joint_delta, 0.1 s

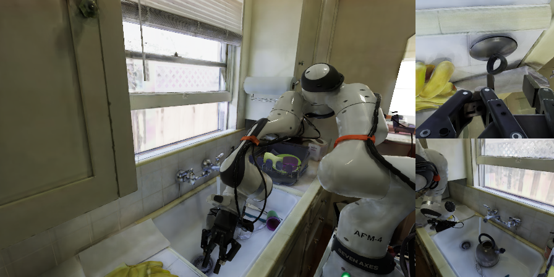R joints -59 47 67 -157 29 168 -120, 311 255 75, -17 74 -66, -98 -10 15, 40. Camera 0 616 614, 65 -71 -28, -73 -68 1

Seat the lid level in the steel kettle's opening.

R550572454527498551474514
